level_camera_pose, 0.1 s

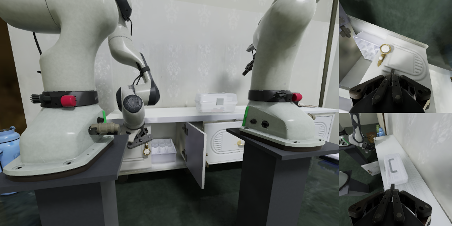R 504 -90 945, -61 79 8, 12 0 99, 0. L -188 294 738, -17 68 71, -87 23 -43, 0. Camera 498, 0 19 98, 100 0 0
R626477486439579508512500599000 L453573435483568571413523457000

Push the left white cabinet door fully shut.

L450573436480567572412519457000
